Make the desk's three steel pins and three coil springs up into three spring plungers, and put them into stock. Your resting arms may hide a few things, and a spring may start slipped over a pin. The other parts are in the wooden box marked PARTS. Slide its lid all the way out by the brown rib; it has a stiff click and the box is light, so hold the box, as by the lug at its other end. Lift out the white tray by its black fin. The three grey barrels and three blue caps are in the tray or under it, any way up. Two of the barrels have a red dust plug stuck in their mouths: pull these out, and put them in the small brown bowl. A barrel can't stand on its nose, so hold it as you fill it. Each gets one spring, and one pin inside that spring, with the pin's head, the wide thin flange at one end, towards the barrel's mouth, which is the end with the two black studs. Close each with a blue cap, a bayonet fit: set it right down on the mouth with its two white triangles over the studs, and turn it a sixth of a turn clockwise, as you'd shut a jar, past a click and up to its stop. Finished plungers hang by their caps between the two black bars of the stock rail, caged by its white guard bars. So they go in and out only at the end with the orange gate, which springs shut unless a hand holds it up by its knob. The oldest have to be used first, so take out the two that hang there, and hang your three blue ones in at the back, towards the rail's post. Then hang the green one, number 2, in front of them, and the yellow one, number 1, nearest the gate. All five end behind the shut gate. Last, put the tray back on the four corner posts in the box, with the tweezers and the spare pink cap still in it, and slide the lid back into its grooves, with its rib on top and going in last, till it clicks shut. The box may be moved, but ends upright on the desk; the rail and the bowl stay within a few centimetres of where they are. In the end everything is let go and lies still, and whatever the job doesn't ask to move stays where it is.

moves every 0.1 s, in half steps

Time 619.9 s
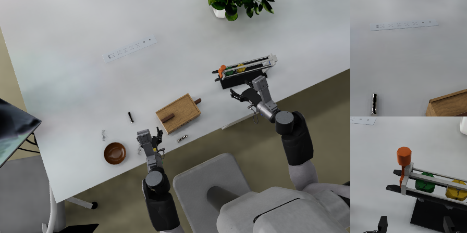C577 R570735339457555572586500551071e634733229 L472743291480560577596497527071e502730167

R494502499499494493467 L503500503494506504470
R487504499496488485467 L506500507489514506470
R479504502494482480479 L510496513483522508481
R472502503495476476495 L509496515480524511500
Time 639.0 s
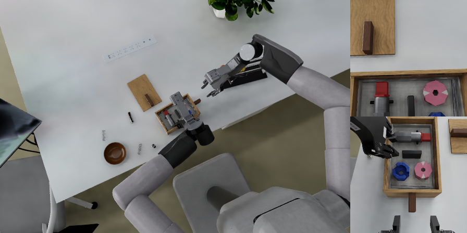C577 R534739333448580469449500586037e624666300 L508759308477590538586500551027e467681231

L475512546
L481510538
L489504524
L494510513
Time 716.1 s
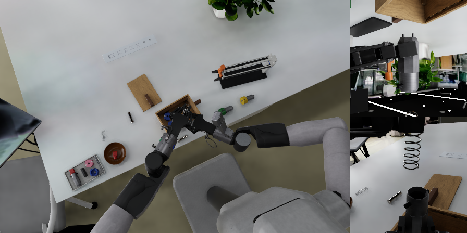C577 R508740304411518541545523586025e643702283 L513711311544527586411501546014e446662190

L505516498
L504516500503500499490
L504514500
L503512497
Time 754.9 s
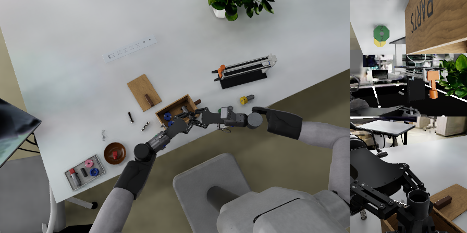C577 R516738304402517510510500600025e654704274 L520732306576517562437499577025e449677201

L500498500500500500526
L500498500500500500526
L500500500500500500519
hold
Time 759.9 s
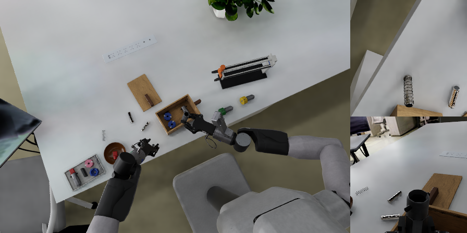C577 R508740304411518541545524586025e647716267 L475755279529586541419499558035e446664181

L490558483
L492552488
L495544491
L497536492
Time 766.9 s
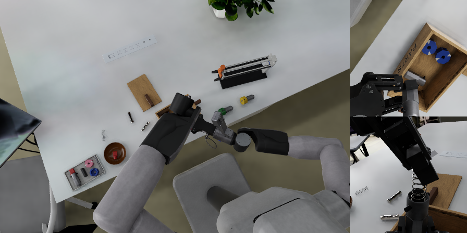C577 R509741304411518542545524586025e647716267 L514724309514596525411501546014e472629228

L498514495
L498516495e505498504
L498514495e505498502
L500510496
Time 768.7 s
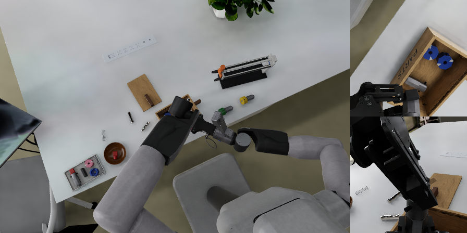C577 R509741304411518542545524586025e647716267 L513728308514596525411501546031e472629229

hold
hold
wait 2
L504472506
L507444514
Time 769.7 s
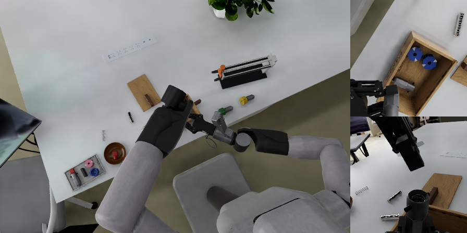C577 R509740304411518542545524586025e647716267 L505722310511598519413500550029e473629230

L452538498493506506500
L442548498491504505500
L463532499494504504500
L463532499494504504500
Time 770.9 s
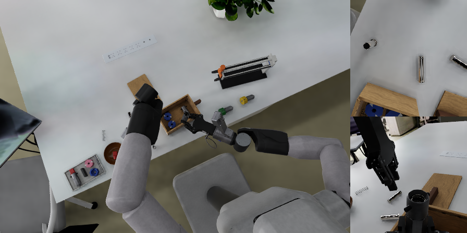C577 R509740304411518542545524586025e647716267 L477745309502600504420500560029e473644237

L471522502497504503500e495536506
L471522500497504503500e488538501
L485520500
L488514501498500499500
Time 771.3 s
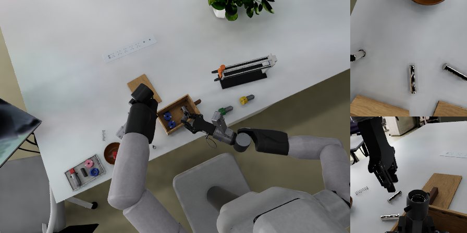C577 R509740304411518542545524586025e647716267 L472749309501600502421499562029e472649238

L487510501497502501500
L488510501
L489510500497500501500e496526500
L489508500e494528499
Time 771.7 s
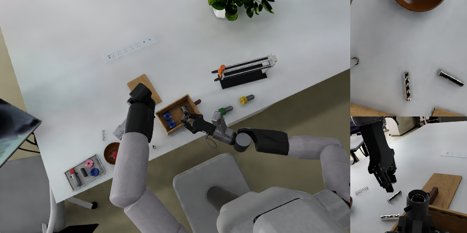C577 R509740304411518542545524586025e647716267 L469751309499600500422499563029e472652239

L497510503499500497500
L495506502
hold
hold
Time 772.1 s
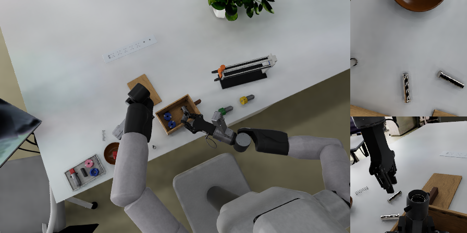C577 R509740304411518542545524586025e647716267 L468752309500600500422500563029e472655239

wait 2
L498522495
L494544489500498500500
L493562482498494499500
L493568482498494499500
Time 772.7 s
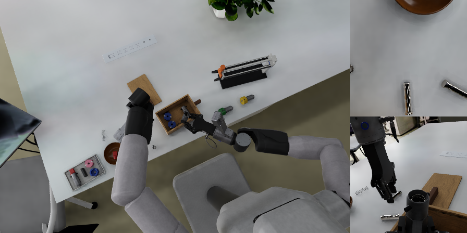C577 R509740304411518542545524586025e647716267 L467759308499600499422500562029e471658239

L493560486
L496550489501496498500
L496542494e496534494
L497536492
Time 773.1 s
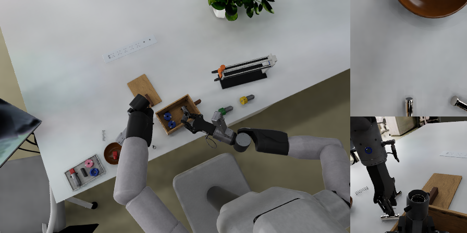C577 R509740304411518542545524586025e647716267 L465771305499600499420500560029e471666238

L500526496
L498520499
L499518502
L502516501
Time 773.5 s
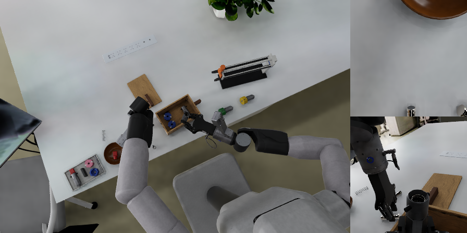C577 R509740304411518542545524586025e647716267 L465775304500600499420500560029e472669238

L501510503
L501510503
L501512503
L501514503
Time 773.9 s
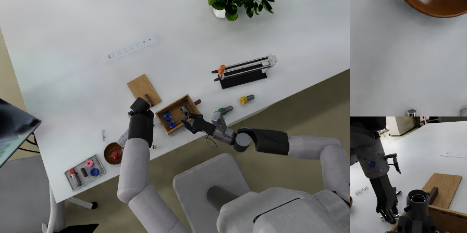C577 R509740304411518542545524586025e647716267 L465778304500600499420500560029e472671239

L499508502
L500504500500498500471
L499500502500498500471
L499500502500500500484
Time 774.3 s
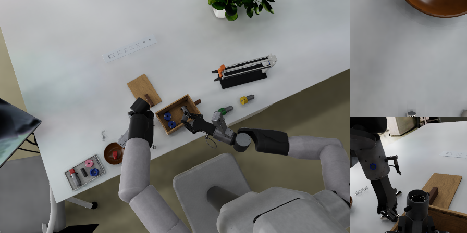C577 R509740304411518542545524586025e647716267 L465779304500600499420500560010e473672239

L501500503500500500491
L502500501500500500491
L500498500500500500491
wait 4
L500476500
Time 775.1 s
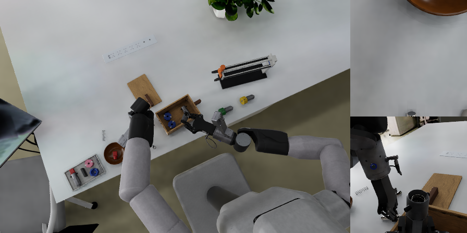C577 R509740304411518542545524586025e647716267 L465779305500600499420501560010e473672239

L500454500
L510428507511498496491
L523414508517498492491
L535418509525496487491
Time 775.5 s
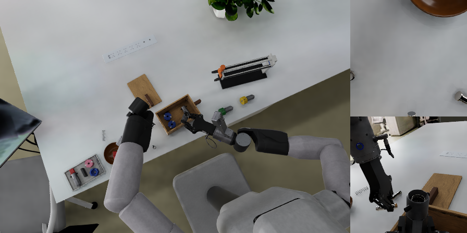C577 R509740304411518542545524586025e647716267 L467767304502600504419500559010e466663234

L545432511532496483491
L550440505533496480491
L551440508533496480491
L550438507532496482491
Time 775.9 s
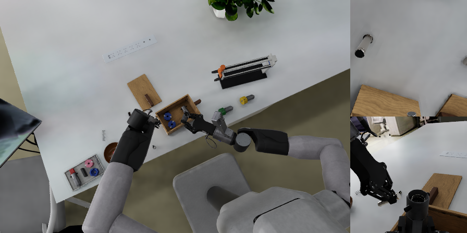C577 R509740304411518542545524586025e647716267 L478753307515594530417496555010e454660216

L550440507532496482491
L550444505531496479491
L549444504530496481491
L549444504530496481491
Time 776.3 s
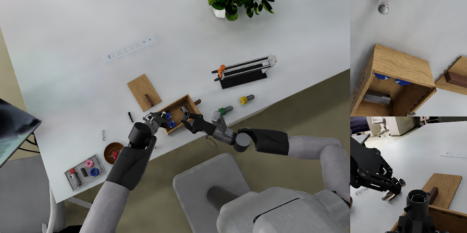C577 R509740304411518542545524586025e647716267 L488740309526582552414495552010e448662203

L550444505530498481491
L547446503530498481491
L548444502531496479491
L548446502529496478491
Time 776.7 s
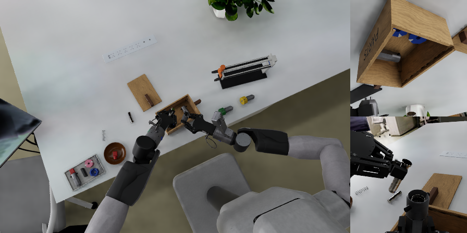C577 R509740304411518542545524586025e647716267 L499728310536563569413496549010e446664193

L548446502529498480491
L547446503529498480491
L547446503529498480491
L548448502529498480491
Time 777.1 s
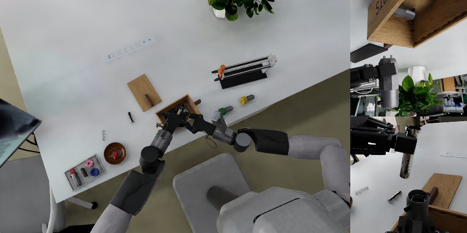C577 R509740304411518542545524586025e647716267 L509716311542540581412498547010e446667188

L548448502529498478491
L529478498517498486491
L509508495504498495491
L502516496503500499491
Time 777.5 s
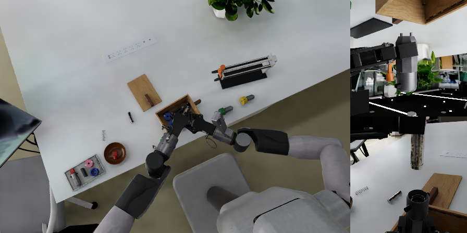C577 R509740304411518542545524586025e647716267 L514712311545527585411500546010e446669187

L502516496503500497491
L502518496
L501514498
L500506500
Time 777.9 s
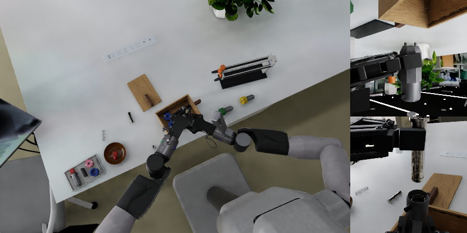C577 R509740304411518542545524586025e647716267 L514715310545526586411501546010e446670187

hold
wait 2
L499504502
L500508500
L498514499
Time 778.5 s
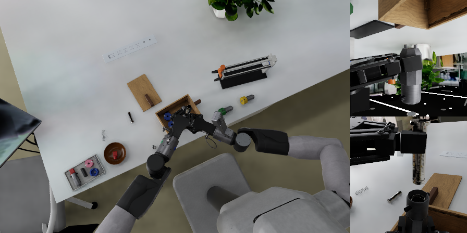C577 R509740304411518542545524586025e647716267 L514716310545525586411500546010e446671188

L498516499
L498512499
L500512500
L498514499
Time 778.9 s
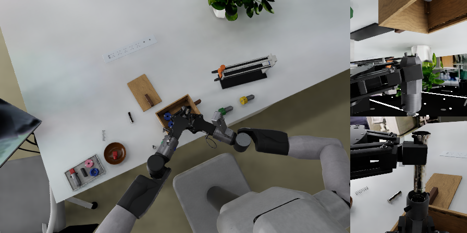C577 R509740304411518542545524586025e647716267 L514718310545525586411500546010e446671188

L498514499
L498512499
L498510499
L498512499
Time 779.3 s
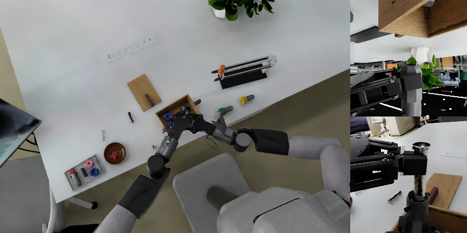C577 R509740304411518542545524586025e647716267 L514720310545525586411500546011e447672188

L499512497
L499514497
L497518497
L495522496
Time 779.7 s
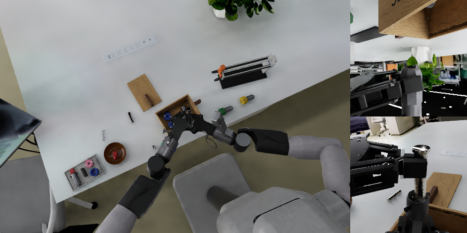C577 R509741304411519541545524586025e647716267 L514721309545524586411500546011e447673188

R498496499 L495522496
R497494501 L495524496
R497494501 L494528493
R497492501 L494530493
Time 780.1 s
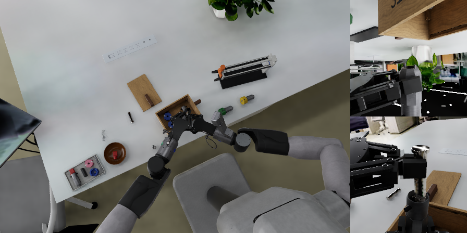C577 R509742304411520542545524586025e647716267 L514722309545523586412500547011e447673189

R497490501 L500500500500500500491
R497488501 L500500500
R497488501
R497492501 L498506499
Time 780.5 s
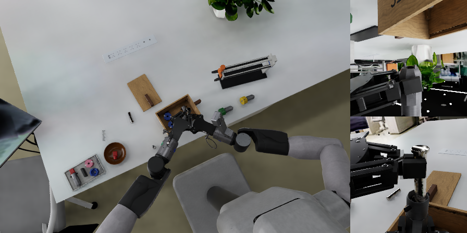C577 R509742304411519542545524586025e647716267 L514722310545522586412500547011e447673189

R497492501 L498506499
R498494499 L497502497
R498494499 L497498497493500501491
R498494499 L495500498493500501491
L496500500495500502491
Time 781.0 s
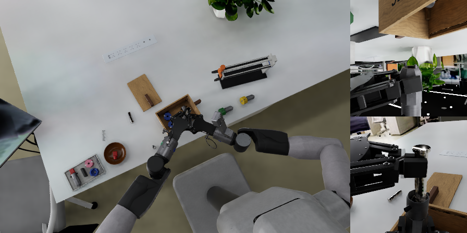C577 R509741303411518541545524586025e647716267 L514721309545525586412500547011e447673188

L495504498
L494504495
L496506494
L501508494
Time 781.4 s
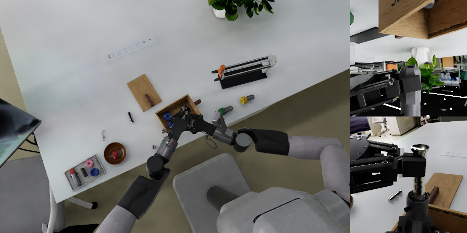C577 R509741303411518541545524586025e647716267 L514721309545525586412500547011e446672188

L502510496
L503512499
R501510498 L501506503
R501510498 L498504504
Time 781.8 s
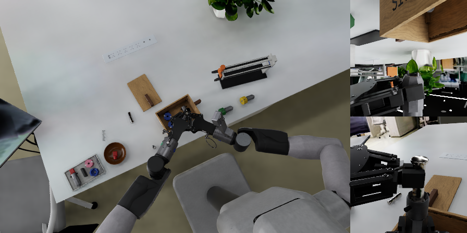C577 R508740304411517542545524586025e647716267 L514722309545526585411501546011e447672188

R501508498 L497504501
R501506498 L497506497
R502506496 L498510495
R501506498 L498514495
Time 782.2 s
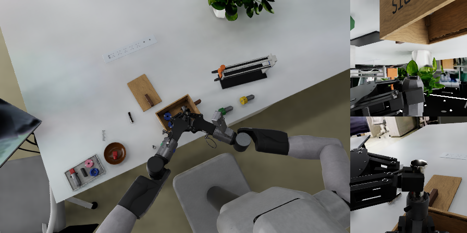C577 R508740304411517542545524586025e647716267 L513723308545526585411501546011e447673188

R501506498 L497512497
R501506498 L497512497
R501506498 L499514497
R501506498 L499514497
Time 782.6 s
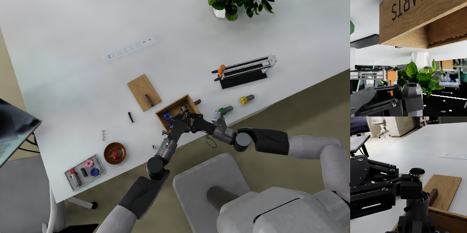C577 R508740304411518542545524586025e647716267 L513725308545526586411501546011e447673188

R501504498 L499508497
hold
hold
hold
L500502500500500500525
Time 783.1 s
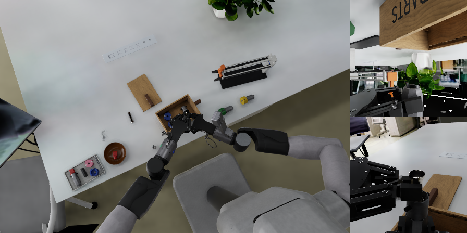C577 R508740304411518542545524586025e647716267 L513726308545526585411501546013e447674188

L500502500500500500525
L500502500500500500519
hold
hold
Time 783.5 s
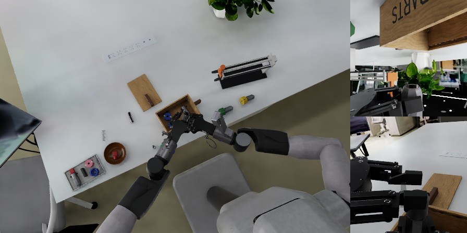C577 R508740304411518542545524586025e647716267 L513726308545526585411501546034e447673187

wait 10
L488486477
L477474454
L469482462486494498511
L470498480474488495511
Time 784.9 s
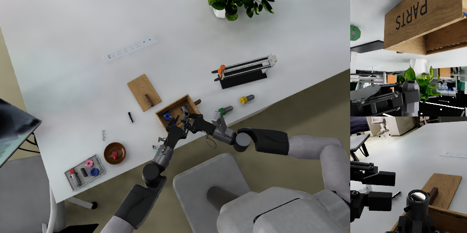C577 R508740304411518542545524586025e647716267 L509726301543533584410506543040e446670180

R518500508 L478502499472484494507
R538500517 L482510512471482496500
R558502528 L491512516474484495500
R565500531 L493510516476484496500
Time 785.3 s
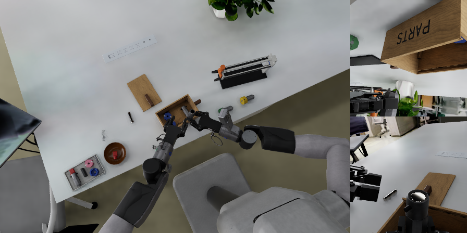C577 R516740307411518541544524586025e653712267 L505730302534550580406518528044e446669182

R550502525 L492506512484488497500
R550500525 L492504514486486498500
R560498527 L488514512479482497500
R552502525 L494506513485488500500
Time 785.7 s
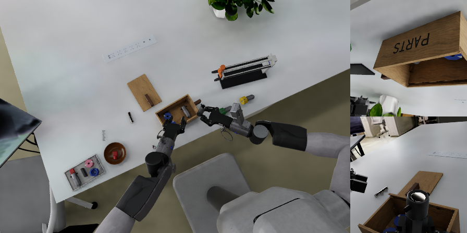C577 R527740312411518541545524586025e661706266 L503733303526560576404523515044e446669188

R523502512e516494489 L492508514483484499500
R504500502e504504491 L486516516477476498500
L487516518478474499500
L489516519478474499500e510514546
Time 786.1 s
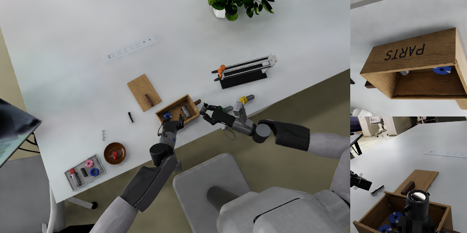C577 R529741313411518542545524586025e662706265 L500737306514572568403525493044e447670196

L488518517478474499500e511516549
L491520516480472500500
L489520515479470502500
L493520516481470503500
